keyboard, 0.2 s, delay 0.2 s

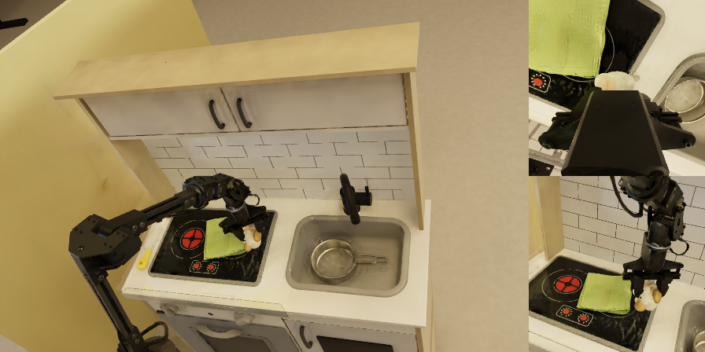R -264 781 586, 0 100 2, 97 -1 23, 32. Camera 916, -21 71 67, 96 29 0

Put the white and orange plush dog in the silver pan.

> d28 s5 e4 x6
